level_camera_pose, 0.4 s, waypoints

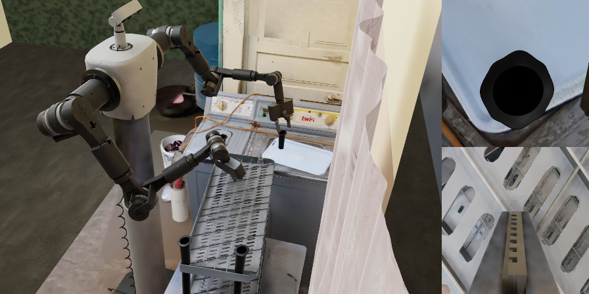R 61 1182 1501, 32 90 29, 70 -1 -71, 0. L 340 1311 2104, 17 95 -26, -83 0 -56, 68. Camera 1715, 0 56 83, 100 0 0
R515796625532590529570499429000 L585828776517595474417500444068

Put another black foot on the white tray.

R515795625 L586790776507599488404503471080
